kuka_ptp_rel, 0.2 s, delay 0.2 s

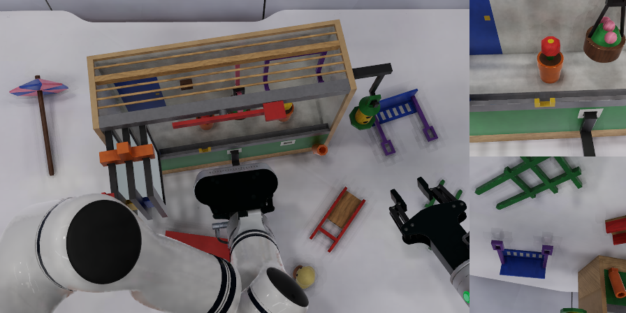R joints 43 76 -39 106 -56 -87 -215, 321 -242 142, 82 28 -50, -38 92 -11, 34. L joints -96 -123 -1 -69 -48 67 47, 346 -3 67, 56 7 -83, 12 -99 0, 33. Camera 156 4 868, 30 0 -96, -1 -100 0

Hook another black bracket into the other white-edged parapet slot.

R: GRIP(34.6)
L: PTP_REL {A1 2.49, A2 7.03, A3 3.88, A4 -12.64, A5 7.03, A6 -2.93, A7 -1.91}
L: GRIP(32.8)
